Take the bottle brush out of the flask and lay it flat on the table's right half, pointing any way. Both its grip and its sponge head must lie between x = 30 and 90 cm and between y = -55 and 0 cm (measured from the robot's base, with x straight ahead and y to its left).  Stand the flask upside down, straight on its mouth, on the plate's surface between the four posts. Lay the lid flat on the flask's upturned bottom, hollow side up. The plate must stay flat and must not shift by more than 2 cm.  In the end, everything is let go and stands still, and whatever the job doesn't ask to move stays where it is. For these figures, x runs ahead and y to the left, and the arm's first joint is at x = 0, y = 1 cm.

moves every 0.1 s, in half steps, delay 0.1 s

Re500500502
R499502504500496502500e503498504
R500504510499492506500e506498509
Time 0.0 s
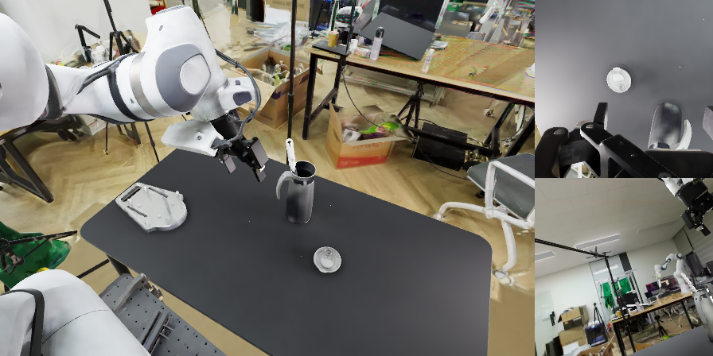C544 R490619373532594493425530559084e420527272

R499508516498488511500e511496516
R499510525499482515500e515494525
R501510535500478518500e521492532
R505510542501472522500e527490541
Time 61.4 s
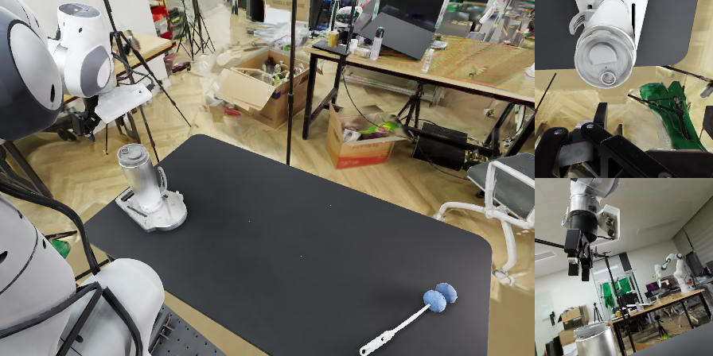C544 R387628427475595517445500416084e428528305

hold
hold
hold
hold
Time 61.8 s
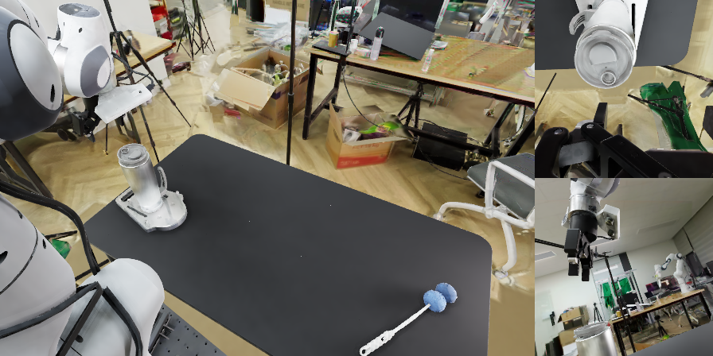C544 R387628427475595517445500416084e428528305

hold
hold
hold
hold
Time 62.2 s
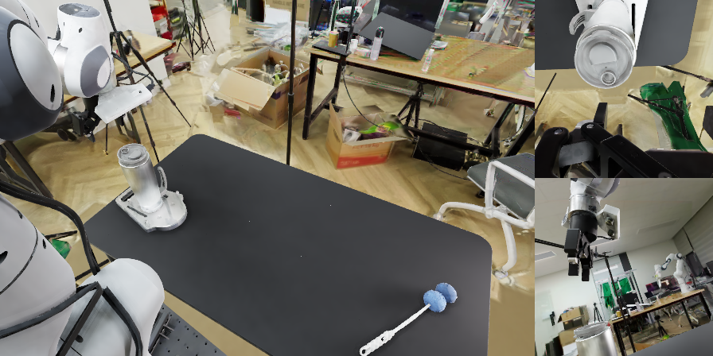C544 R387628427475595517445500416084e428528305

done
